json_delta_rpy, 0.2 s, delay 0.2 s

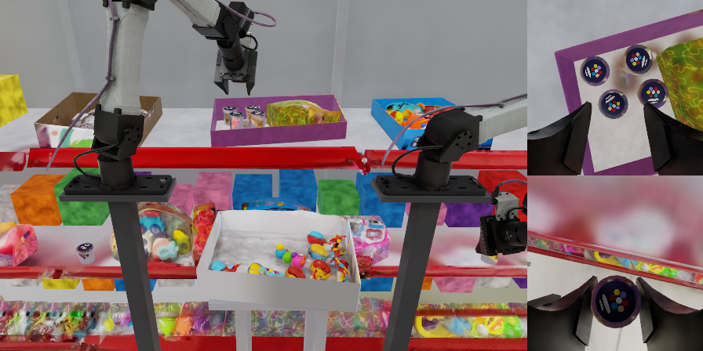R 176 -581 123, 81 16 -56, 21 -98 3, 45. L 434 99 489, 74 -8 -66, -12 -99 -2, 60. Camera -697 13 763, 90 1 -44, 1 -100 0

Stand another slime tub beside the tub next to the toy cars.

{"right": {"position": {"x": 4.7, "y": -1.1, "z": -10.0}, "rotation": {"roll": -0.1, "pitch": 0.0, "yaw": 0.2}, "grip": 0.39}, "left": {"position": {"x": 4.6, "y": -9.0, "z": -3.4}, "rotation": {"roll": -0.1, "pitch": 0.1, "yaw": 0.4}}}
